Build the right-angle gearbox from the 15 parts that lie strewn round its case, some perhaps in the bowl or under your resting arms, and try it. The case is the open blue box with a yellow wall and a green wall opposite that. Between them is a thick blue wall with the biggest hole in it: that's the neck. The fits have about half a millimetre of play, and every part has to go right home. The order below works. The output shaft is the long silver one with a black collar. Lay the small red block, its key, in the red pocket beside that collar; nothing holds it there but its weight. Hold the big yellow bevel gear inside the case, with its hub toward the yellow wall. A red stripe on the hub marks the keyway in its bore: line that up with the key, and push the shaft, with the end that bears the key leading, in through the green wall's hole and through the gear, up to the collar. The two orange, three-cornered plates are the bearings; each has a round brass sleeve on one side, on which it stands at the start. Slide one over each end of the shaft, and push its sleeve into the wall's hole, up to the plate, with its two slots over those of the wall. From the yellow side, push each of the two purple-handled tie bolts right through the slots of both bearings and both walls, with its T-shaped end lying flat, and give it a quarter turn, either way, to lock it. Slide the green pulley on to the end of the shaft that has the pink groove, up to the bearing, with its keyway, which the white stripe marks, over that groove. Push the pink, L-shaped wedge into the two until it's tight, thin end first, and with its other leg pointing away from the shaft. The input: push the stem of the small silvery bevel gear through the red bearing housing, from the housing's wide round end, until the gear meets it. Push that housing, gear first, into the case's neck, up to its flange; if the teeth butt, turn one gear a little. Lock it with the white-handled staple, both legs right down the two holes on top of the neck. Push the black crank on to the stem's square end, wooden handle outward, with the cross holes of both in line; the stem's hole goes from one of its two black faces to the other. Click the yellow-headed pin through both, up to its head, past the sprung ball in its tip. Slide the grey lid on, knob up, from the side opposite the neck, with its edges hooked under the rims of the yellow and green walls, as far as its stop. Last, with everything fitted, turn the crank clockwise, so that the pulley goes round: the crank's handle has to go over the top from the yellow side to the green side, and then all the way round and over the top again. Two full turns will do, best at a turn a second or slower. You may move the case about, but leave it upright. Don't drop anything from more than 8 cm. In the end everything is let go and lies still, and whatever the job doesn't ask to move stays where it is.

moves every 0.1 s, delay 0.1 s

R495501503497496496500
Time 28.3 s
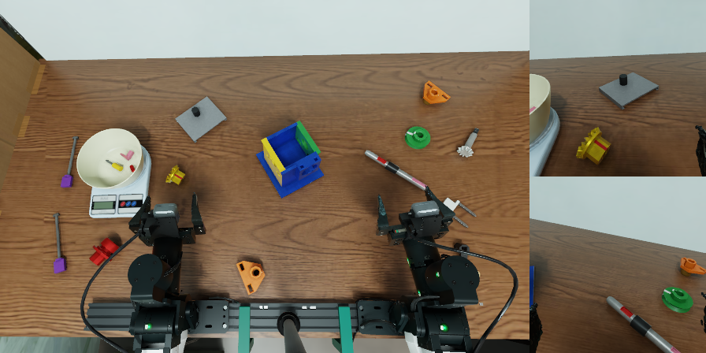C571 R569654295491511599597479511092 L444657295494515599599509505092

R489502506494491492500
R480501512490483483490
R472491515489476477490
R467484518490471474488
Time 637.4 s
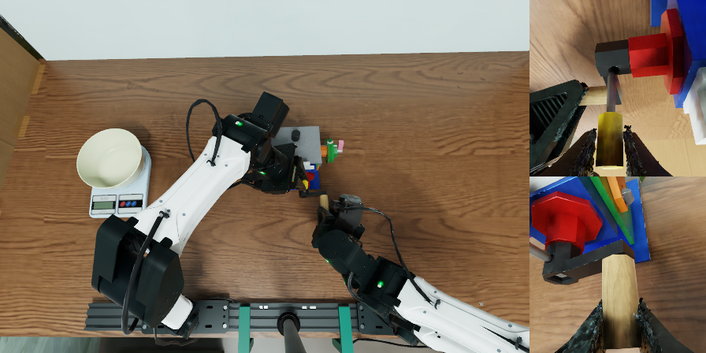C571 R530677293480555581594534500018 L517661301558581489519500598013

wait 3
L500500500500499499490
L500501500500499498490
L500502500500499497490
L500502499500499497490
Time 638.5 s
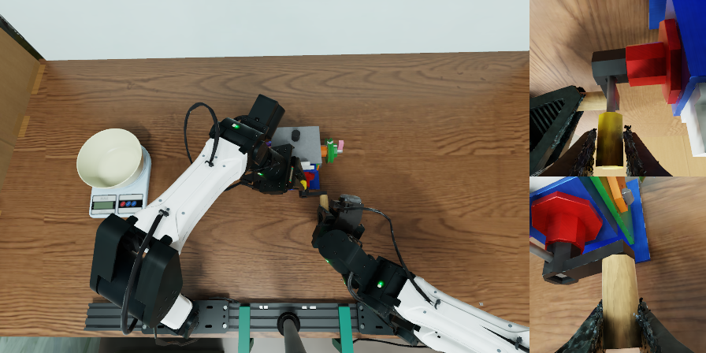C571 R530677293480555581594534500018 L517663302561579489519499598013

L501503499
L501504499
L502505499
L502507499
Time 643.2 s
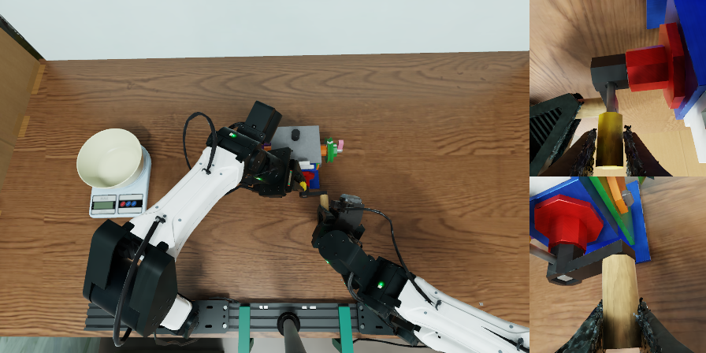C571 R530676293480554582594535500018 L517664301563578493517495598013

R500502498499500499514 L499511498499500503490
R501502499499500499508 L499511498499500503490
L499510498499500503490
L498506499
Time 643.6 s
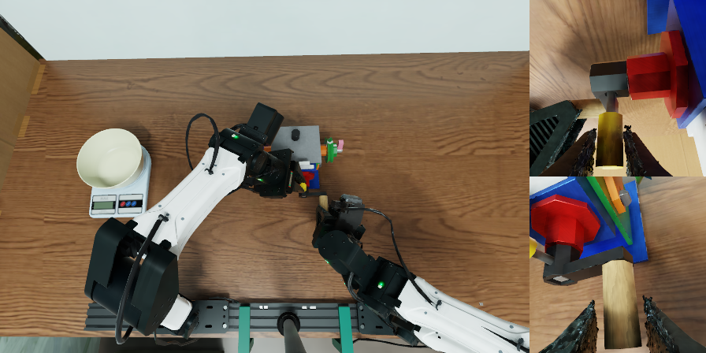C571 R530676293481555582594534500027 L517666301561579493518495598013

R499501499 L498503499
R499501499 L498503499
R499502499 L499502499
R499502499 L499502499
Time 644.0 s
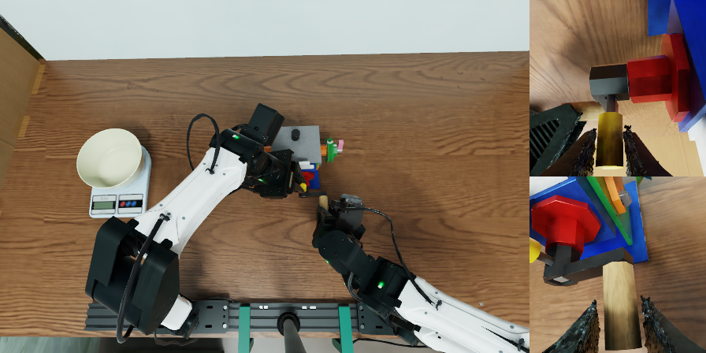C571 R530676293481555581594534500026 L517666301561579493518495598013

R499502499 L498502499
R499502499 L498502499
R499502499 L499502499
R499502499 L499502499
R499502499 L498502499
R499502499 L498502499
R499502499 L499502499
L499502499
L498502499
L498502499
L498502499
L499502499
L499504499499500503490
L500506500500500505490
L501507501500500504490
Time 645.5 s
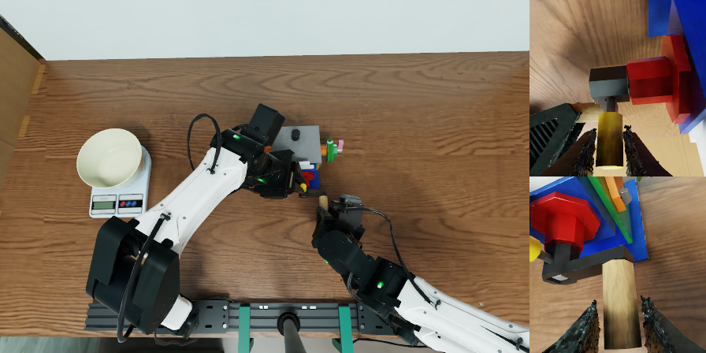C571 R530676293481555581594534500026 L517667301560580493518495598013

L501506502501500503490
L501504502
L502504502501500500490
L502504502
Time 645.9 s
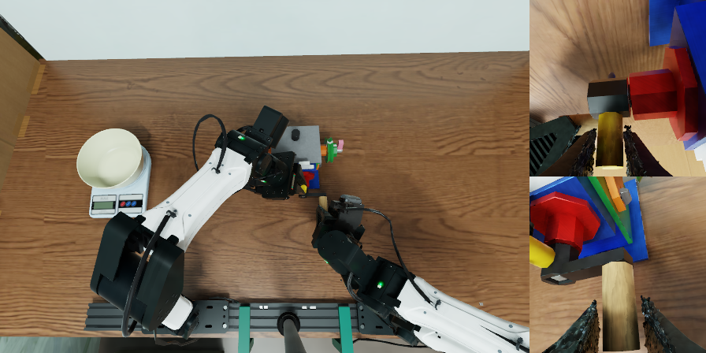C571 R530676293481555581594534500026 L517669301558581493519495598013

L502505502
L502508501
L502511502
L500500500
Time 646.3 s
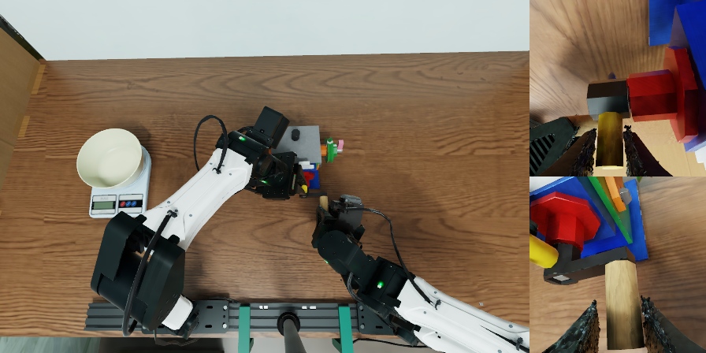C571 R530676293481555581594534500026 L518670301559581493518495598013

hold
hold
hold
R500501500500500500484 L500500501500500500506
R500502500500500500484
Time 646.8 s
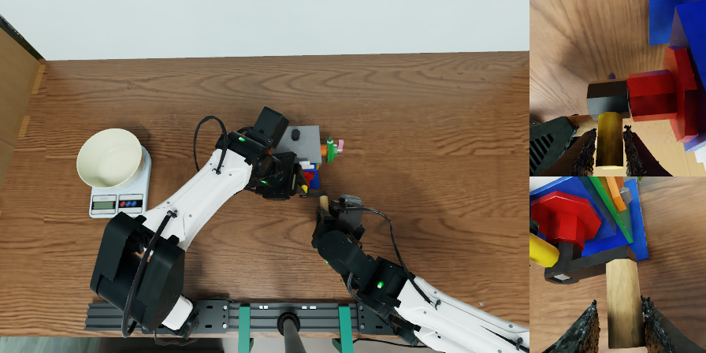C571 R530677293481555581594534500022 L518670301559581493518495598013

R500501500500500500492 L499498501
R500501500500500500493 L499497501
R500501500500500500493 L499497501500500500514
L499496502
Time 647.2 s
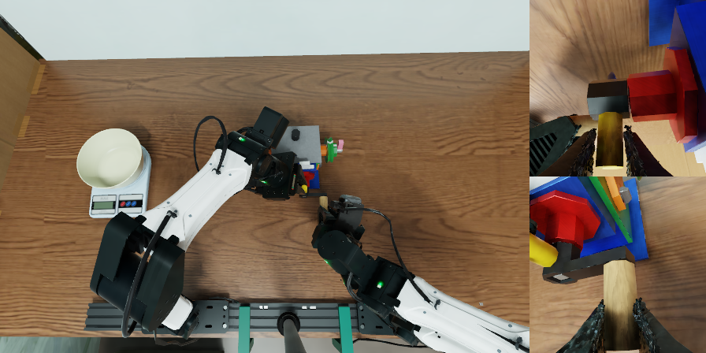C571 R530677293481555581594533500017 L517670301558581493518495598016

L499496502501500499508
L500495501
L500494501
L500494500
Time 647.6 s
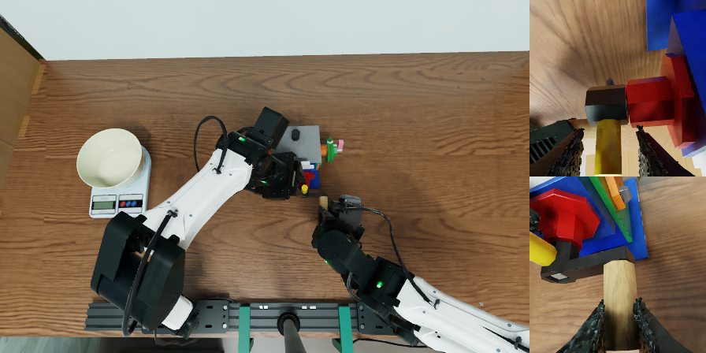C571 R530677293481555581594533500017 L517670302557582494518495598026

L500494500
L499489501
L497485501
L493472502
L492459506503501497500
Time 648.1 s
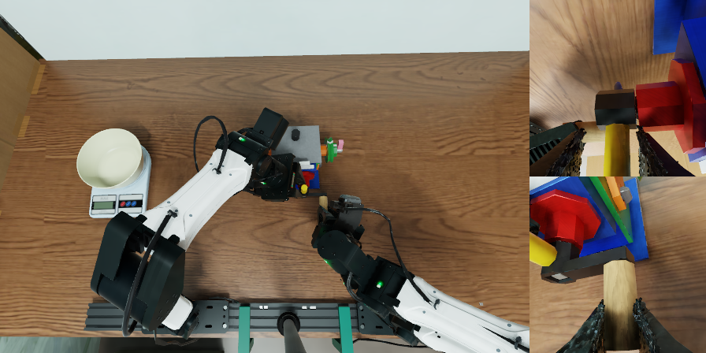C571 R530677293481555581594534500017 L516671300556583492518498598026

L482453511505498494520
L475452517508494492520
L473455515508493491509
L471463512507493491514
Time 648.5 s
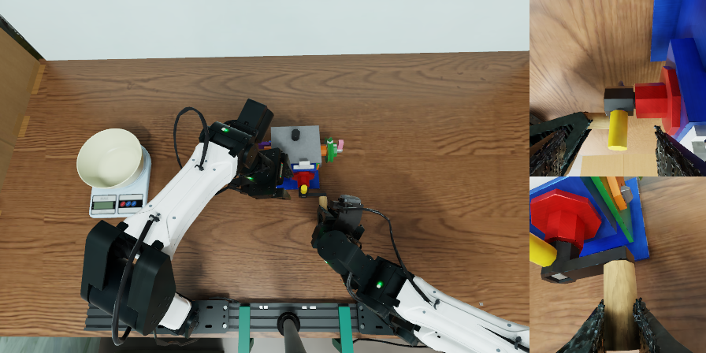C571 R530677293480555581594534500017 L508664302555583493512500599046

L467472510506492491514
L462480508505491491507
L472484503504494492500
L475488502504495493500
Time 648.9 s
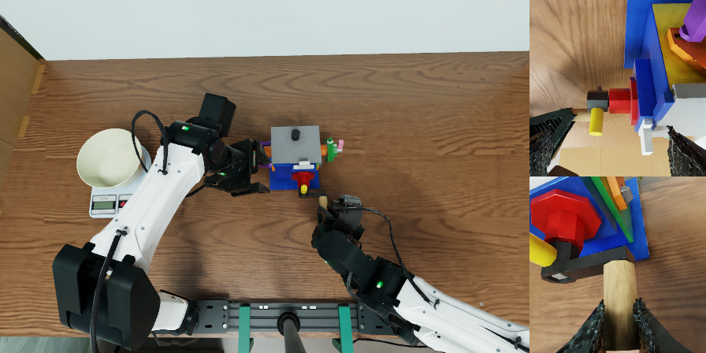C571 R530677293480555581594534500017 L495660306558581503500497600059

L475491502504495493500
L474492503504494493500
L478491503505495493500
L484489504506497493500
